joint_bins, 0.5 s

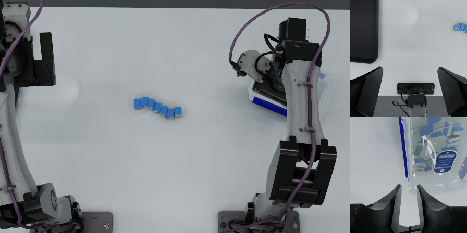R joints -7 93 78 -70 -1 -70, 288 -294 127, 9 1 -100, 89 -46 8, 25. L joints 11 85 111 -88 6 9, 273 275 307, 48 0 -88, 2 -100 1, 87. Camera -121 -24 1200, 32 0 -95, -1 -100 0

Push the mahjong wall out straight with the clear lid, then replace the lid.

128 128 118 138 128 127 71 128 128 128 128 128 128 255
